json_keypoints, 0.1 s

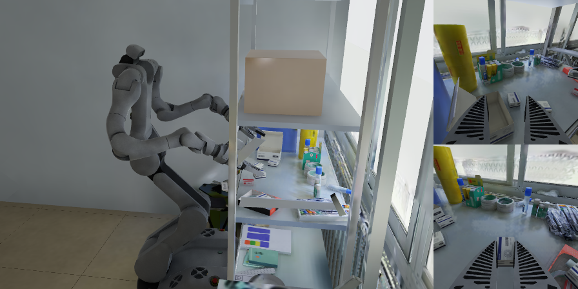R 356 -218 89, 82 26 -51, 31 -95 1, 34. L 359 164 137, 76 -51 -41, -56 -83 0, 78. Base. Camera 306 -1879 828, -8 94 -34, 100 9 0
{"right": {"points": [258.2, -249.0, 151.0, 347.9, -192.0, 89.0, 364.7, -243.5, 89.6]}, "left": {"points": [268.1, 224.5, 186.1, 331.6, 122.8, 136.7, 386.4, 204.3, 136.9]}, "base": [0.0, 0.0, 0.000]}

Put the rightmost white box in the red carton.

{"right": {"points": [250.0, -259.2, 148.7, 349.4, -232.0, 86.5, 352.9, -251.7, 86.7]}, "left": {"points": [268.1, 224.2, 186.3, 331.2, 122.0, 136.8, 386.8, 204.8, 137.1]}}
